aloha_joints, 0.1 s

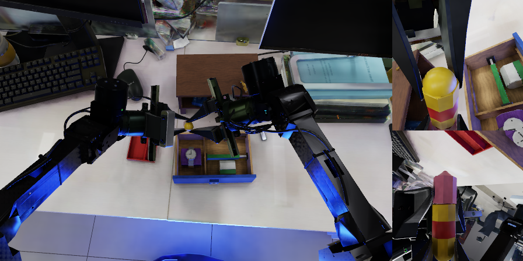R joints 26 119 114 -56 -55 89, 384 23 199, -9 86 -50, -79 -37 -49, 20. L joints -16 104 73 -8 53 67, 405 43 156, 21 -90 -39, -87 1 -48, 22. Camera 145 -5 769, 37 3 -93, 7 -100 0
[-0.280, 1.816, 1.280, -0.148, 0.929, 1.166, 0.25, 0.447, 2.069, 1.997, -0.970, -0.958, 1.551, 0.23]

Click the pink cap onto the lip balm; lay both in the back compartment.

[-0.277, 1.824, 1.282, -0.145, 0.933, 1.171, 0.41, 0.447, 2.071, 1.999, -0.972, -0.963, 1.549, 0.00]
